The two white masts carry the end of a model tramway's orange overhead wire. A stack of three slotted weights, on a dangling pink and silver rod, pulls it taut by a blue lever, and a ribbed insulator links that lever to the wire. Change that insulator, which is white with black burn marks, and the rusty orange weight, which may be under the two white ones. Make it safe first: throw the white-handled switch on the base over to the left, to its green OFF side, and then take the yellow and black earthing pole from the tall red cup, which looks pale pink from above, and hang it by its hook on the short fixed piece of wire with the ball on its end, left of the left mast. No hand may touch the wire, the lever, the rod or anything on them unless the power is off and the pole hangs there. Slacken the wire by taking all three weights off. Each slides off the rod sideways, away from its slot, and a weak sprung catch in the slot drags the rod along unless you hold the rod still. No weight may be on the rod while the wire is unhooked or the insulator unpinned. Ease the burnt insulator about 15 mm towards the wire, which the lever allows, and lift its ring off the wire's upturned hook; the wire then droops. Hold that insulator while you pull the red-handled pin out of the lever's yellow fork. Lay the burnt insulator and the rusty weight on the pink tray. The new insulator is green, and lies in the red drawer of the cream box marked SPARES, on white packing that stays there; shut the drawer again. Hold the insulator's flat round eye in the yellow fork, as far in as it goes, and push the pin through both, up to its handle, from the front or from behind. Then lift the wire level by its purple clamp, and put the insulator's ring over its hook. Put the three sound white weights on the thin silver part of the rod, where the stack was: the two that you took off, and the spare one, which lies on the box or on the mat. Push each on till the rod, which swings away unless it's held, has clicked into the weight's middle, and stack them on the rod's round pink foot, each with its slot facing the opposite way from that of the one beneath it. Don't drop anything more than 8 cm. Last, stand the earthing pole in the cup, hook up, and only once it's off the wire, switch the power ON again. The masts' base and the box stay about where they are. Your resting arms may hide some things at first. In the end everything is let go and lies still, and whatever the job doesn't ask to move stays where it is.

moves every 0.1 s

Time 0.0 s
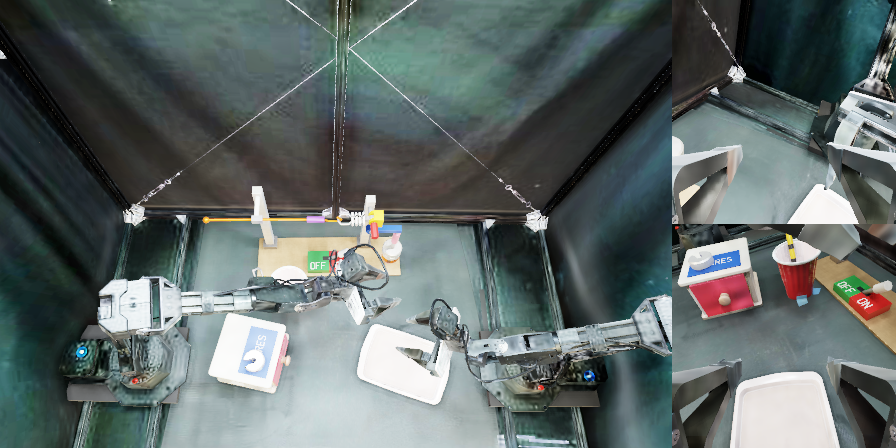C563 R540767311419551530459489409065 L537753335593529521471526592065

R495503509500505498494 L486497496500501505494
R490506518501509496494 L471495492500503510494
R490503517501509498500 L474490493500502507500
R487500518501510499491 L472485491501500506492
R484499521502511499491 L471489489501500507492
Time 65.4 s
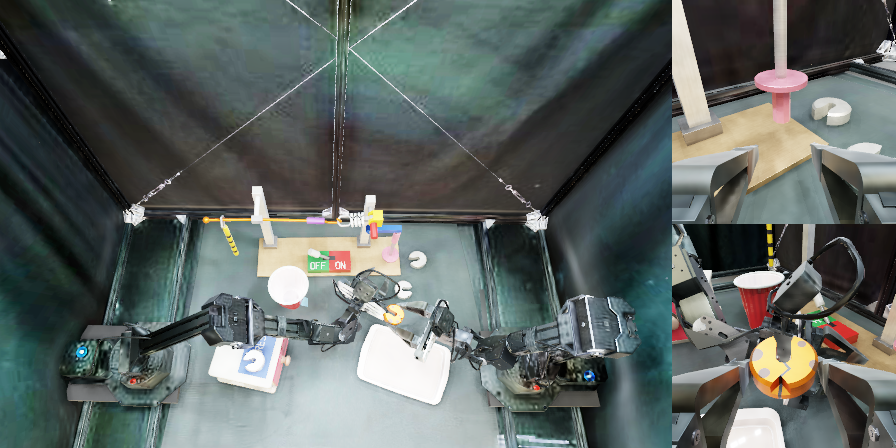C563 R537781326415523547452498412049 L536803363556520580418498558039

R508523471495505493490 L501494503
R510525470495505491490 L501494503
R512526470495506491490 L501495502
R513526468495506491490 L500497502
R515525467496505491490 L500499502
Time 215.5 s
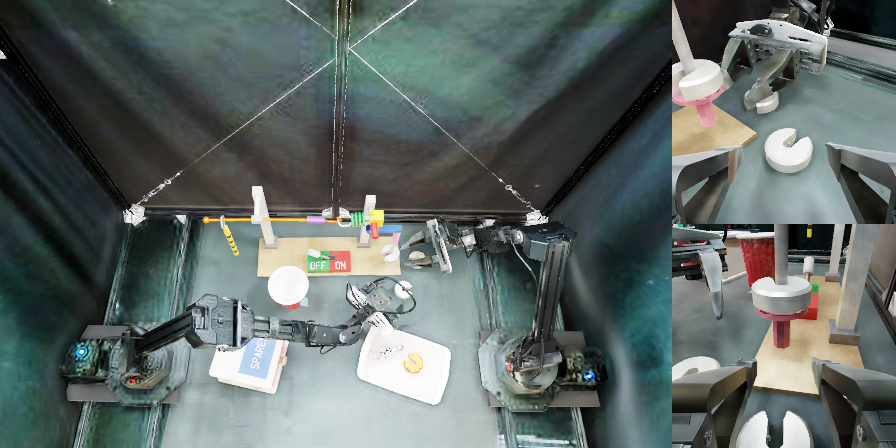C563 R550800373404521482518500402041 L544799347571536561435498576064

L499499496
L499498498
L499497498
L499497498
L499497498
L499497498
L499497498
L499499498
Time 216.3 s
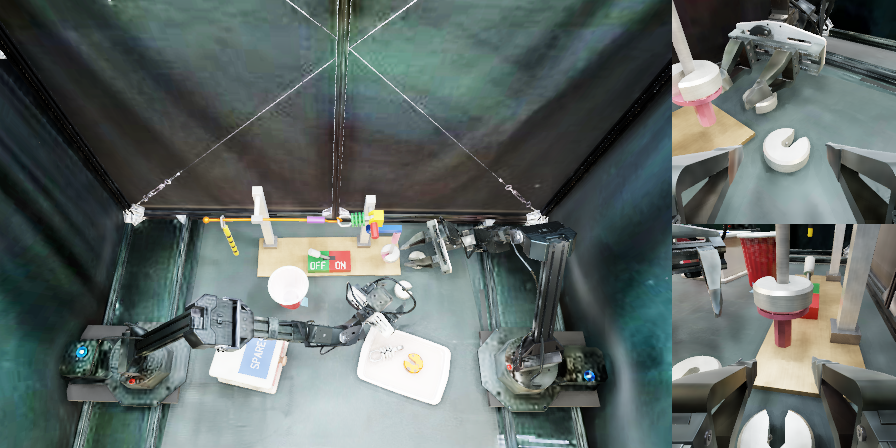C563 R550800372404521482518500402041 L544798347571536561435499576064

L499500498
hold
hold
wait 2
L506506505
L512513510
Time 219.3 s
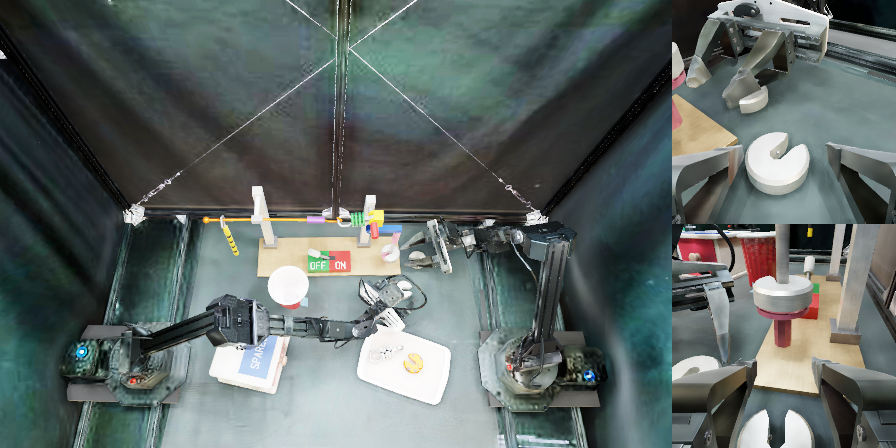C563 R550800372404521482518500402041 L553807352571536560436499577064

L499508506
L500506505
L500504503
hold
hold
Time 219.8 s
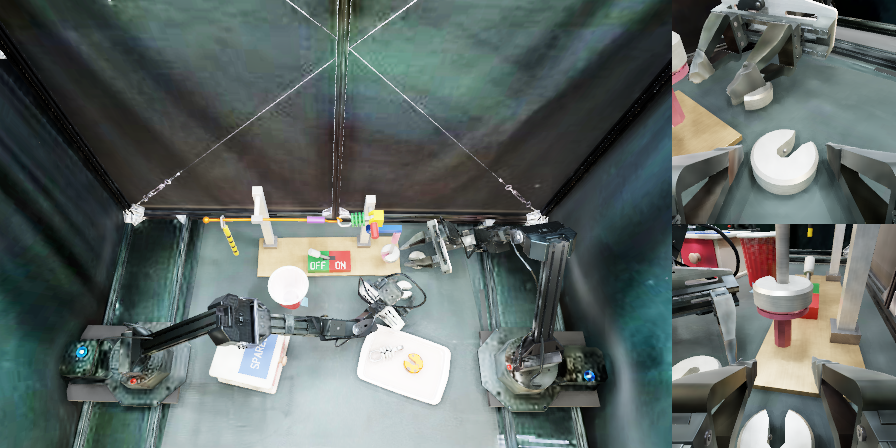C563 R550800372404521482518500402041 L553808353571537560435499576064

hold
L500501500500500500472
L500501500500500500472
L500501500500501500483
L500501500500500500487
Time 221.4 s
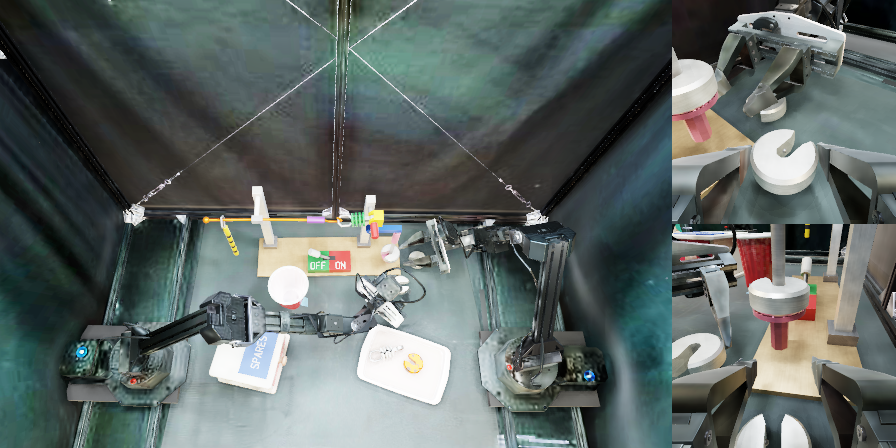C563 R548800373404520483517500402041 L549801355567537564432498573050

R485500495 L484463500501492497490
R485500495 L479462500501491497490
R484500495 L475458501502489497490
R483500495 L474460507502488497490
R484500495 L475466512501488498490
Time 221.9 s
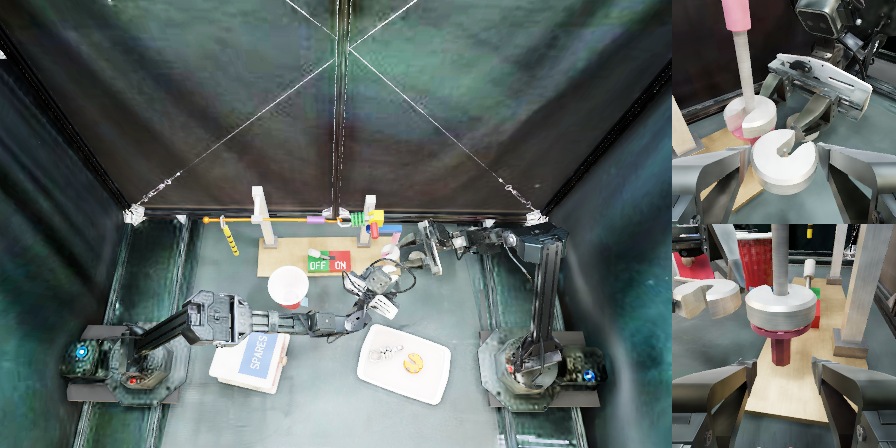C563 R543800371404520483518501402041 L539789358557535575421499561050

R485500496 L477473513501490499490
R488500497 L481477512501492499490
R492500498 L484484514500493500490
R495499499 L488488514499494500490
R496499500 L491491513499495500490
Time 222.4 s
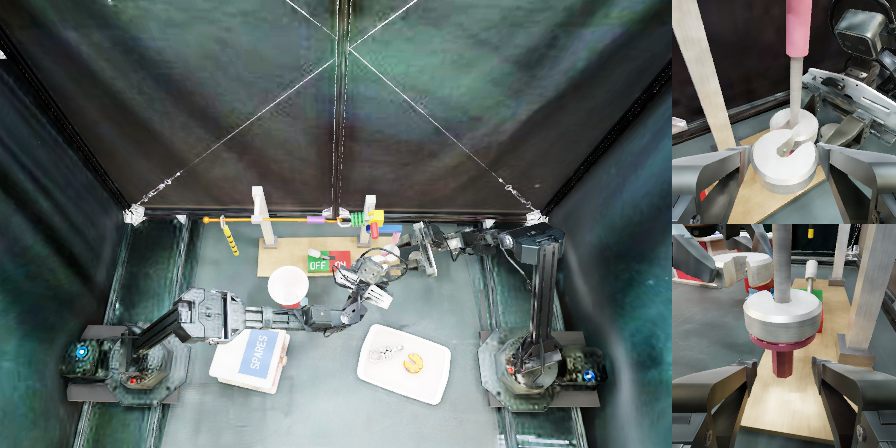C563 R540800370404521483518500402041 L532785363547536580414498551050

R496499499 L493490511500496499490
R496500499 L496489508
R497500499 L497488508500498499490
R497500499 L496489508500498499490
R497499499 L496488509500497499490
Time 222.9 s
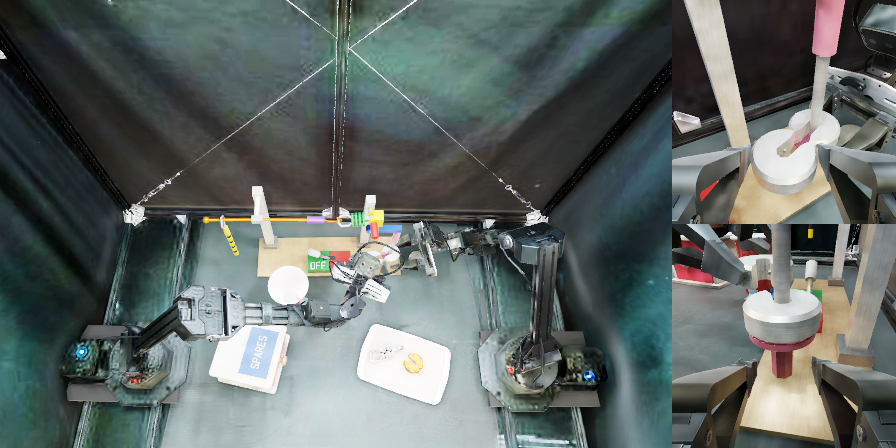C563 R540800371404521483517500402041 L530786367543538582412497548050

R497500499 L498487506
R497500499 L500487504
R497500499 L502488500
R497500499 L502487500
R497500499 L502487500
R497499500 L502487500
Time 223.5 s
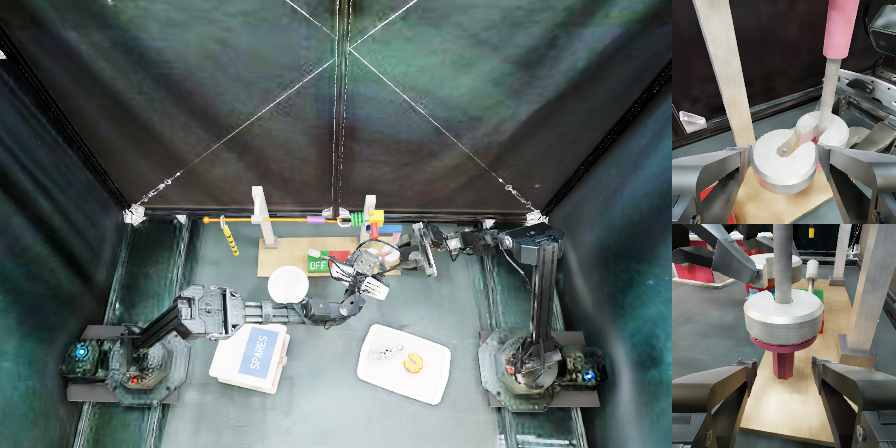C563 R540800370404521483518500402041 L529786368542538582412497546050

R498499501 L502487500
R499499501 L502487500
L502487500
L502487500
L502487500
L502487500
L502489500
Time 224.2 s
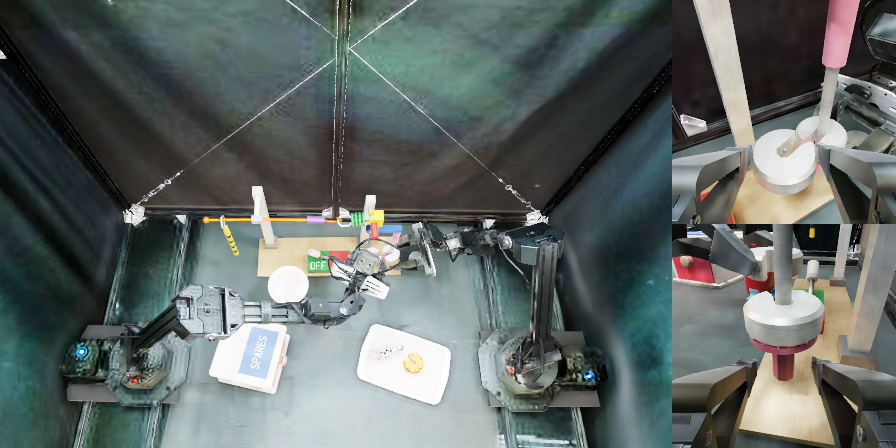C563 R539800370404521482518500402041 L529784368542537583411498546050

L502494500
L501497500
hold
hold
R500500499500500500466
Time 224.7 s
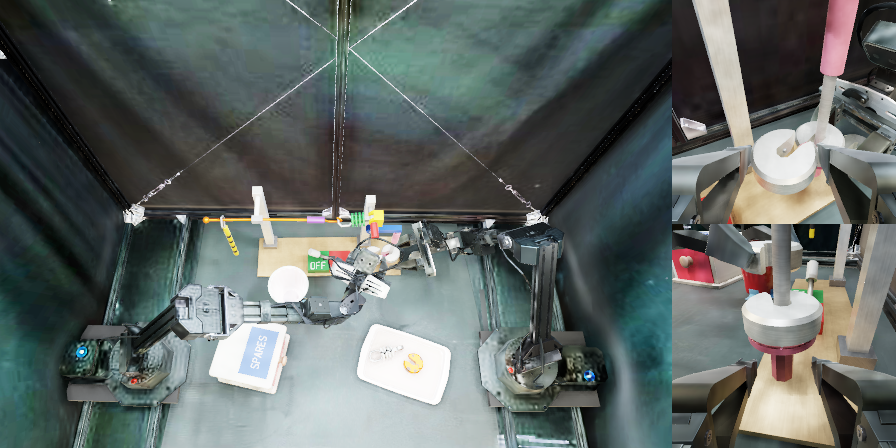C563 R539800370404521482518500402034 L529783368543537583412498547050

R500500499500500500466
R500500499500500500480
R500500499500500500491
R500500499500500500491
R500500499500500500491
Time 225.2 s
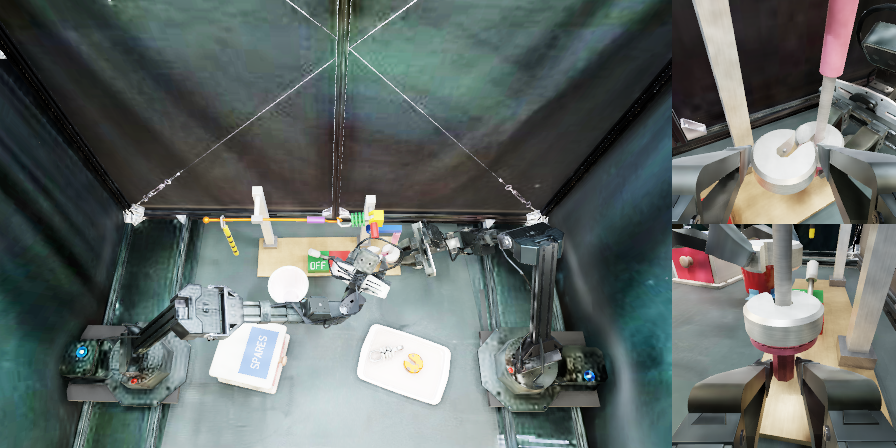C563 R539800370404521482518500402016 L529782368543537583412498547050

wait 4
L509500503500501500490
L517501507500503500490
L518503509
L515512509
L513513507
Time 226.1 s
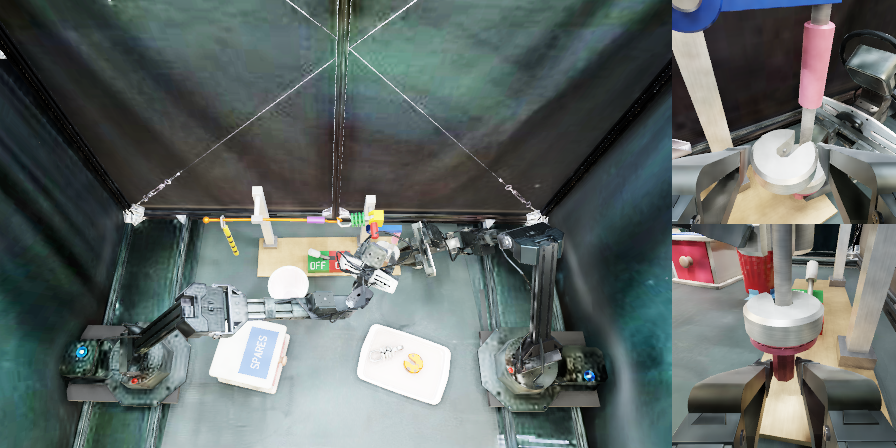C563 R539800370404521482518500402016 L536779371546535582413499549050

L512514505
L511514505
L510514504
L508513504
L508512504
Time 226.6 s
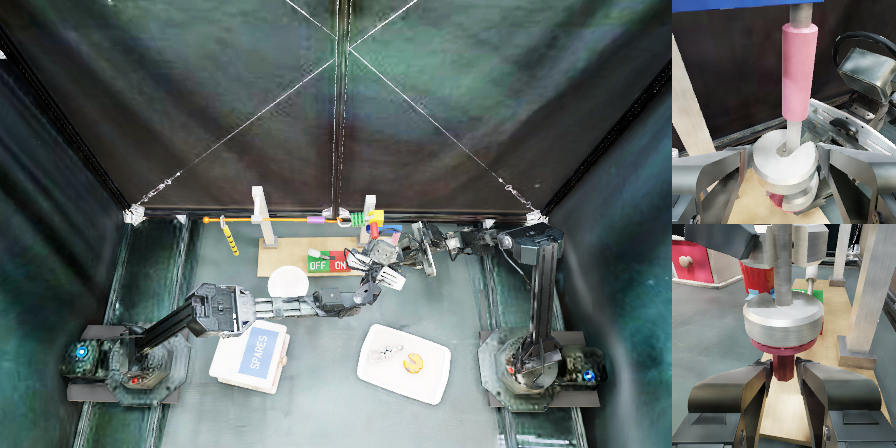C563 R539800370404521483518500402016 L540779373546535582413499549050

L509512502
L509513502
L506512501
L502513501
L502512500
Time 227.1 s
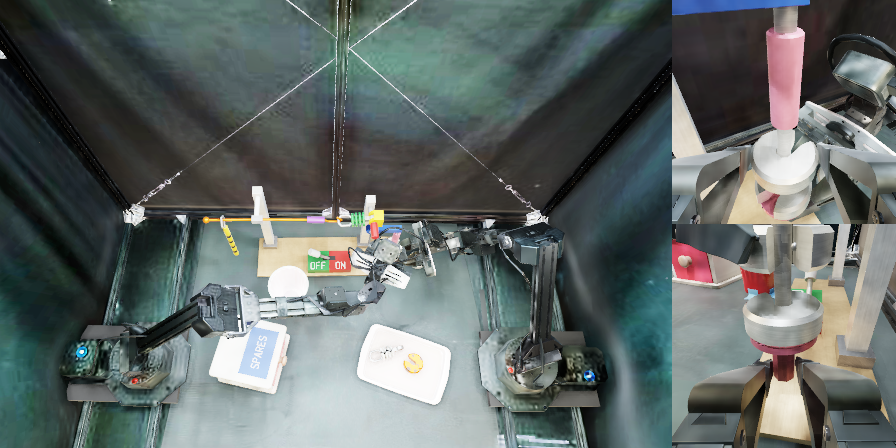C563 R539800371404521483518500402016 L542779373545535582413499549050

L502512500
L502512500
L502511500
L502511500
L502512500
L502512500
L501515500
L501518500
L500519499
L500521499
L499524499
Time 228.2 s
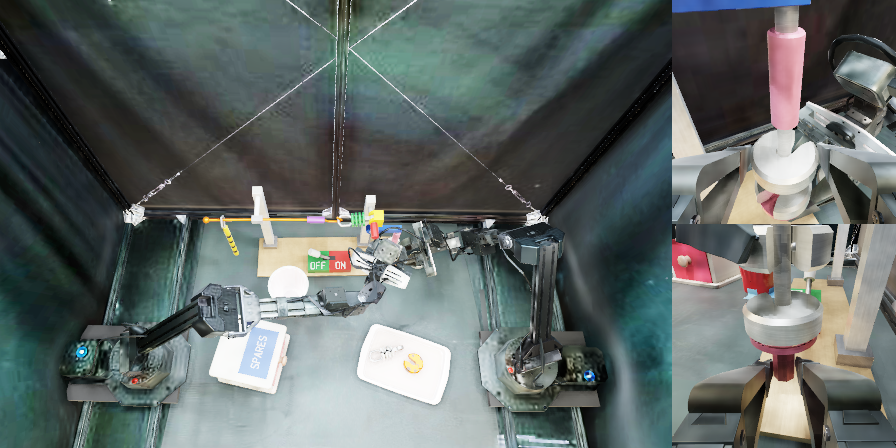C563 R540800371404521483517500402016 L542780373545534582412500548050

L499524499499501502490
L499523500499501503490
R499500498 L499520499499501503490
R498500499 L499519499499501503490
L499518499
R499500498 L499518499
R499501498 L499517499
R499500498 L499517499
L499517499
L499517499
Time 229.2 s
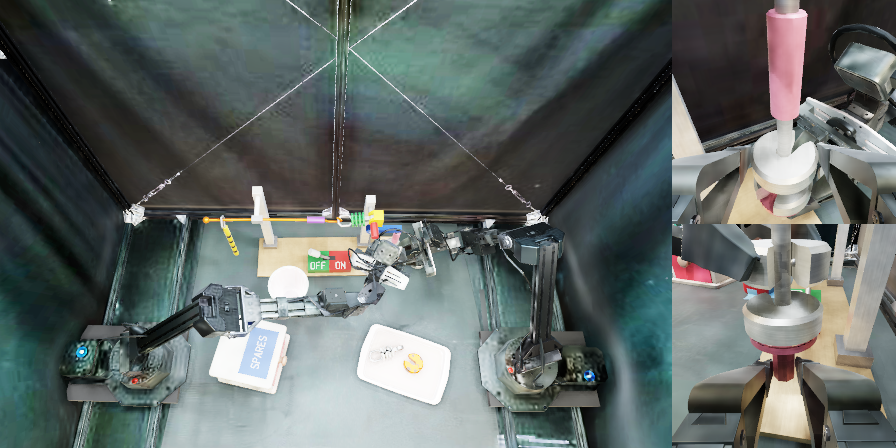C563 R539800371404521483517501402016 L542782374546535582413499549050

R499500498 L499517499
L499514500
L499511499
L499508499
L499506500
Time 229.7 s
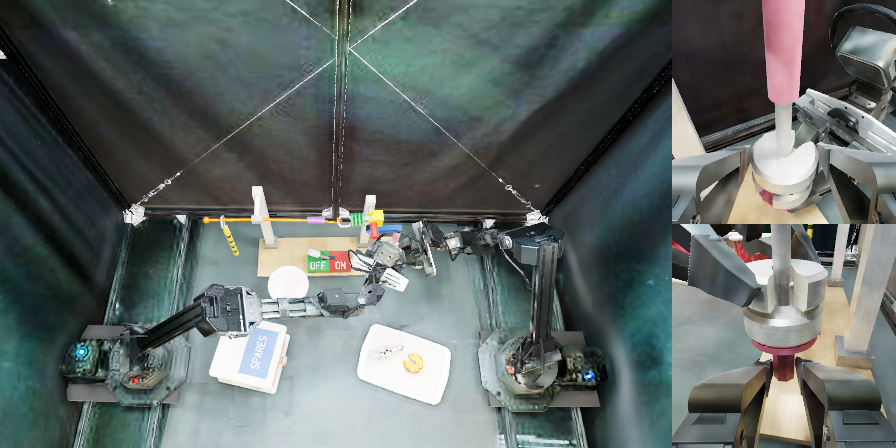C563 R539800371404521483517500402016 L542784373546536582413498549050

L499506500
L500506500
L500506500
L499506500
L499505500
L499505500
L500505500
L500505500
L500505500
L500504500
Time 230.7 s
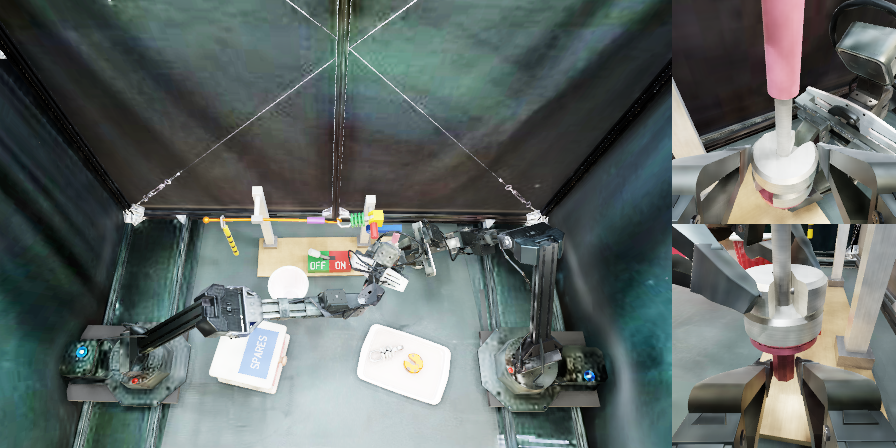C563 R539800371404521483517500402016 L542785373545536582413498549050

L500504500
L500503500
L499506499
L499509499
L499509499
L499509499
L499509499
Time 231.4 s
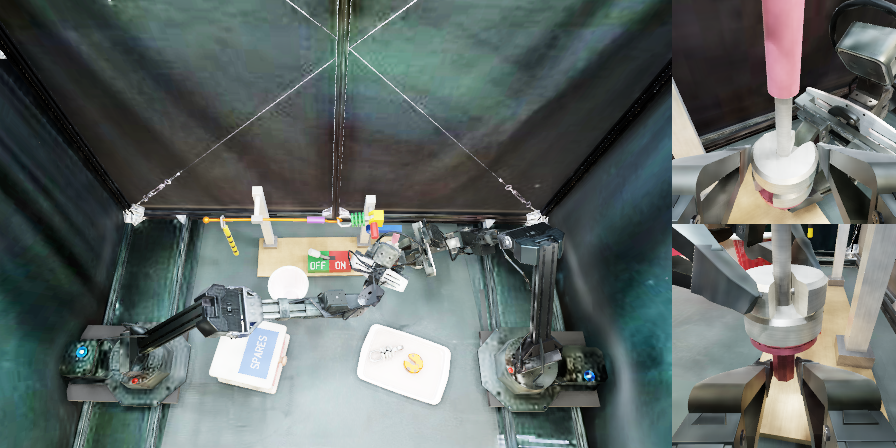C563 R539800371404521483517500402016 L542785373546535582413498549050

L499508499
L499508499499500500516
L499508499499500500516
L499508499499500501512
L498503500
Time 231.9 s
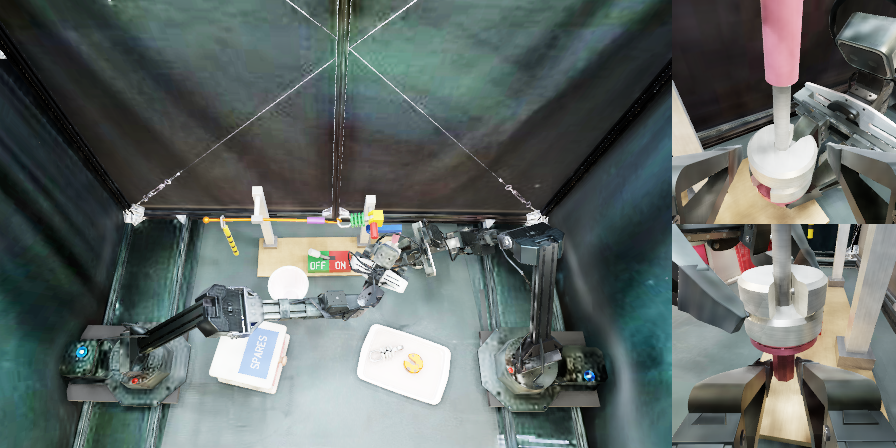C563 R539800371404521483518500402016 L542787373546535581413499550064

L498502500
L498502500
L498502500
L498502500
L498502501
R500501501500500500525 L494498490
R500501501500500500525 L489494480
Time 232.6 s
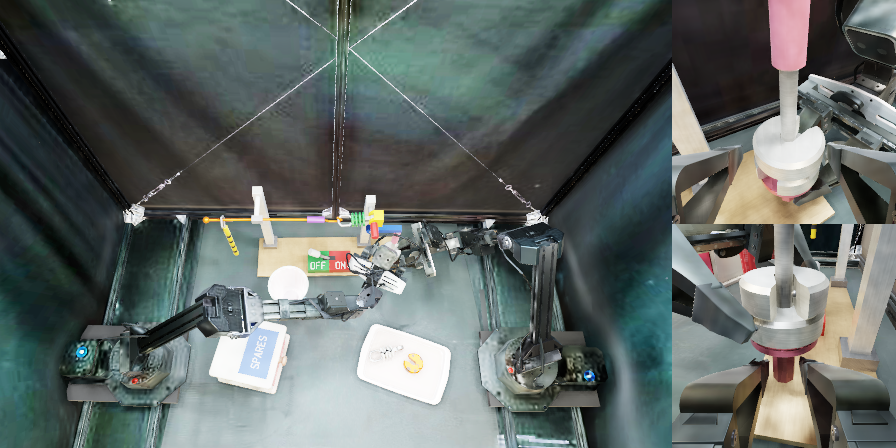C563 R539800370404521481519500402030 L540789373544537581413497549064

R501501501500501500518 L486488472
R503501505 L488480466501501497500
R512501508 L493496475505504495487
R520501510 L497515488509505494487
R521501511499503500500 L499518497508504496492
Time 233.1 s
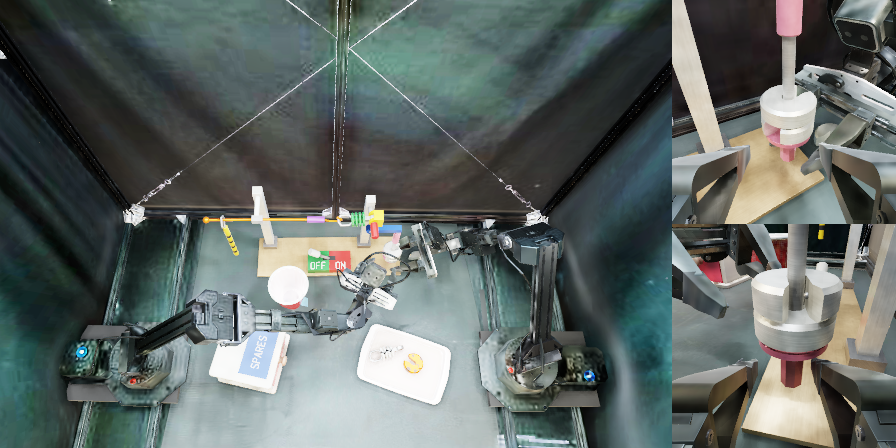C563 R540800369404520479521501402040 L536791364549531582414500551052

R526501513499504499500 L498528499509506497487
R528501512499503499500 L498535497510507495488
R523501511499503499500 L498528498509506497493
R528498511499505498506 L498515499505503500500
R534496510499505496506 L498504500
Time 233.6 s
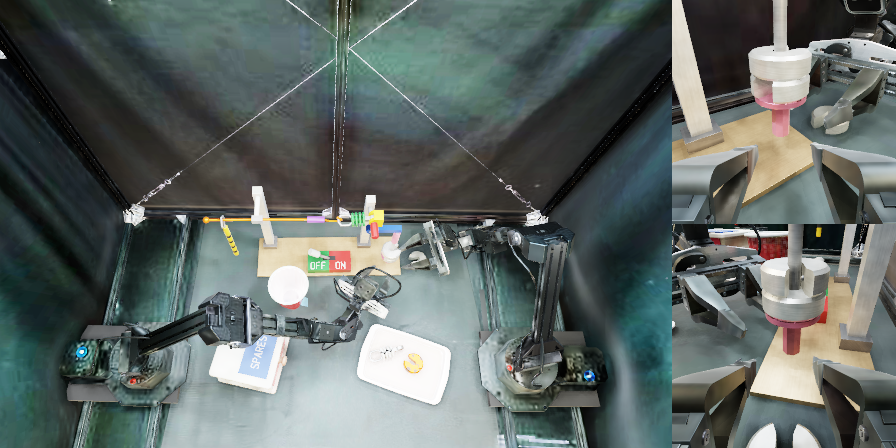C563 R549799370405522480521501402044 L536800363556520580418499557040

R541495512500506493515 L498501501
R541496513500507492512 L498501501
R536499511500507493507 L499501501
R530500509500506494500
R521501508499505496500 L499501501
